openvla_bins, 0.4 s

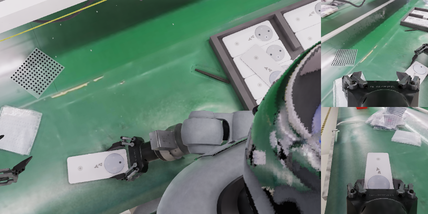R -134 152 992, -78 31 54, -16 -94 30, 71. L -339 93 875, 45 -42 79, 82 54 -18, 88. Camera 1012, 0 -31 -95

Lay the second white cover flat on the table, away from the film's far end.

128 131 138 128 128 128 151 128 128 128 128 128 128 222
